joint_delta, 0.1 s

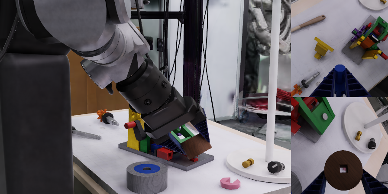R joints 12 -42 50 -122 32 52 -74, 257 -181 91, 69 11 -71, 64 -55 53, 58. L joints 0 75 -12 -142 58 60 67, 288 206 250, 38 -35 -86, -54 -83 10, 18. Camera -261 -909 385, 47 86 -21, 88 -48 0

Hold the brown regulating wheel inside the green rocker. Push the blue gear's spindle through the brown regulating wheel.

R491492508496498501481459 L430465462517500548471482
